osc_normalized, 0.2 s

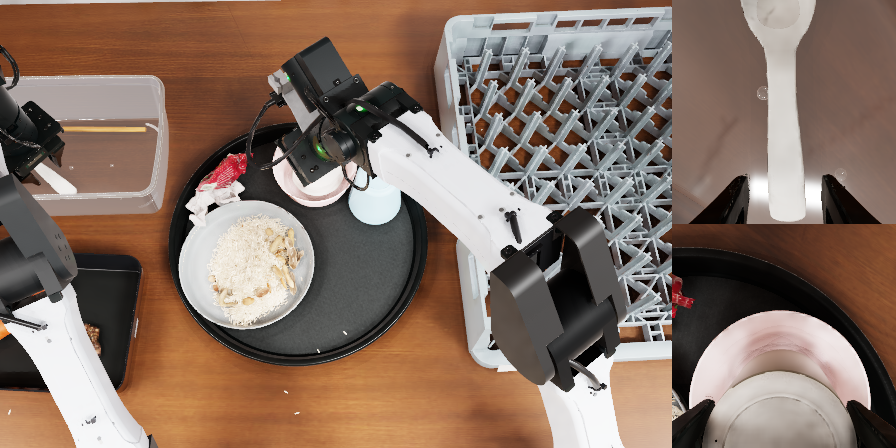R 441 64 103, 37 26 -89, 58 -82 0, 62. L 446 453 35, -4 -1 -100, 75 -66 -2, 35. Camera 24 43 888, 36 -1 -93, -2 -100 0

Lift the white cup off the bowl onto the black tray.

[-0.010, -0.005, 0.189, -0.014, 0.029, 0.003, -0.23, 0.005, 0.014, 0.225, 0.025, -0.124, -0.080, 0.24]
